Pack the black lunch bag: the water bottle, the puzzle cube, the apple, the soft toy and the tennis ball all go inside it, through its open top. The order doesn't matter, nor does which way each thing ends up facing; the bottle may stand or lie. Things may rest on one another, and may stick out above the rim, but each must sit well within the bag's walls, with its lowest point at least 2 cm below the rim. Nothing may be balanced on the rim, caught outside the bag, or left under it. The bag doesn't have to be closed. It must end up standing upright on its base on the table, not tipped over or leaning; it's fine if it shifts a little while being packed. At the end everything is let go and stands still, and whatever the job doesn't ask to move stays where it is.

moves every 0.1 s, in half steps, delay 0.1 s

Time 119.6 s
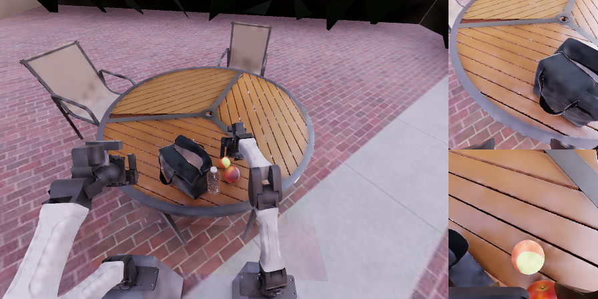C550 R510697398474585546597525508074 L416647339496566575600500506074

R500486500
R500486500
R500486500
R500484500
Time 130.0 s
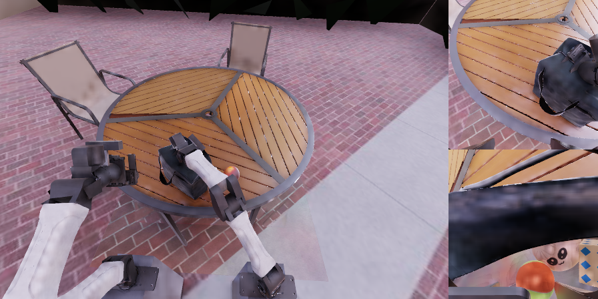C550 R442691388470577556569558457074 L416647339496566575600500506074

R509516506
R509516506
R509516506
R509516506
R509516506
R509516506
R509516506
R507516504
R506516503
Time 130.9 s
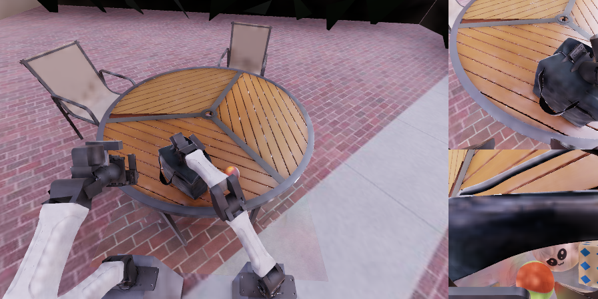C550 R443691388470577556569558457074 L416647339496566575600500506074

R504516501
R504516501
R504516501
R503516503
R503514503
R503514503
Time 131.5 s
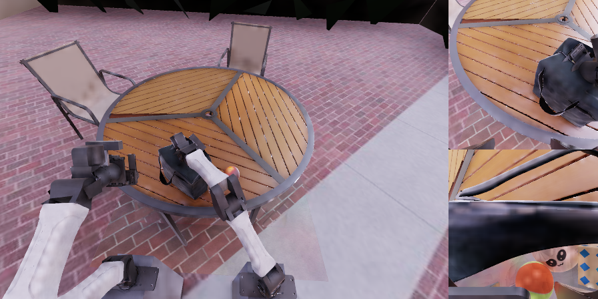C550 R443692388469577556569558457074 L416647339496566575600500506074

R501510501
R501508501
R503508503
R507474496501500501500
R514438489504500501500
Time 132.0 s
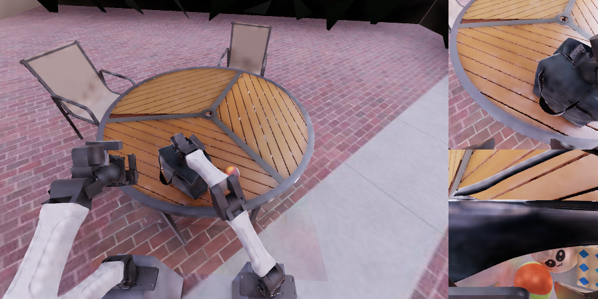C550 R443693388469578555570558457074 L416647339496566575600500506074

R510390484511498506500
R500330486523496511500
R493330496526496514483
R507326496526494511483
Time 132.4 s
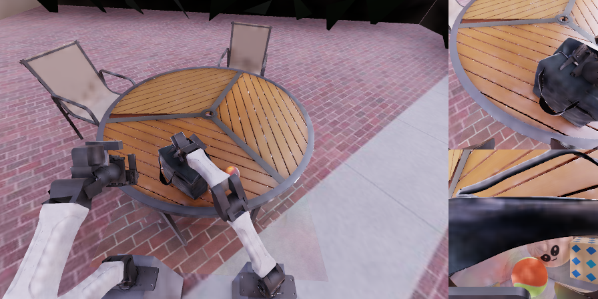C550 R445687386469578555570558458068 L416647339496566575600500506074

R523338497524492507495
R538360495525482500506
R552366498531474497500
R566378492535466493500
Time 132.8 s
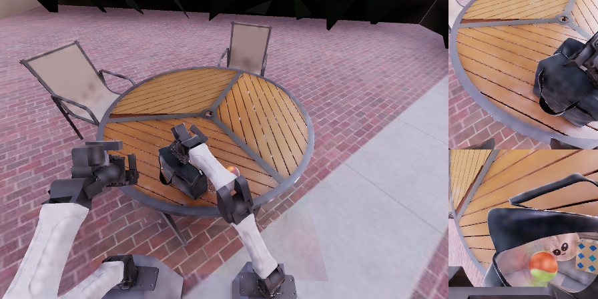C550 R447673385466573559572561466055 L416647339496566575600500506074

R569400484535460487500
R568424471532454484500
R563438464532452481500
R565444460532452481500
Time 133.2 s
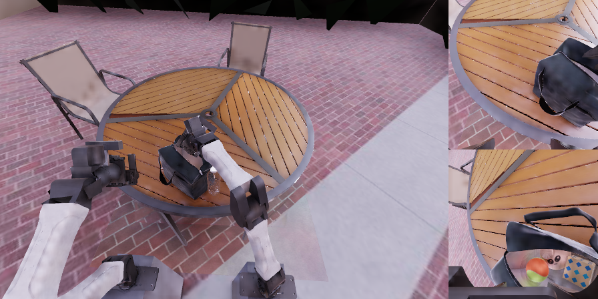C550 R459663385459566562579560488055 L416647339496566575600500506074

R565442460534452480500
R565442457537454480500
R565442457539454480500
R566448453539454480500
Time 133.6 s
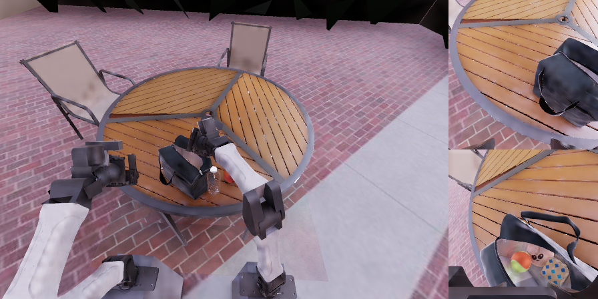C550 R470660380452563561585551513055 L416647339496566575600500506074

R566452453539454480500
R566458450541456478500
R565460451541456478500
R562464448541458478500
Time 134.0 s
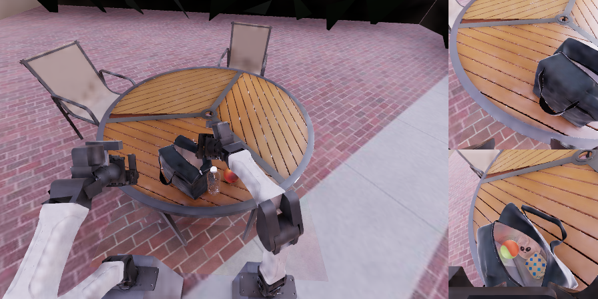C550 R481659373446559559584539538055 L416647339496566575600500506074

R563468450544458478500
R560482447541460478500
R555494450535462478500
R539494460528468483500
